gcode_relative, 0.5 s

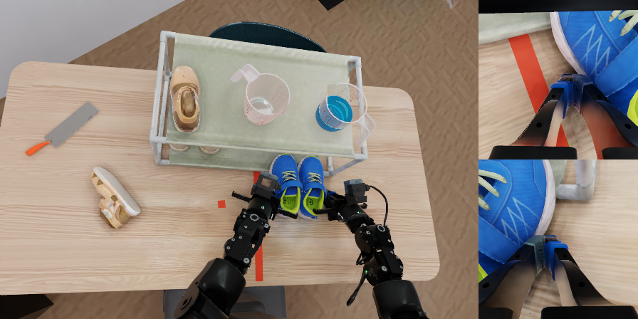R 299 -181 21, 65 27 -71, 12 -96 -25, 0. L 302 -27 18, 54 -39 -74, -37 -91 21, 0. Camera 155 199 864, 27 -17 -95, -2 -99 17

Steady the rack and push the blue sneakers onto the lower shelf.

T1 G91 G1 X-13.5 Y-12.3 Z22.8 A-1.9 B-2.6 C-0.7 S0.0
T2 G91 G1 X0.5 Y13.1 Z52.3 A-0.3 B-3.7 C-3.1 S0.0
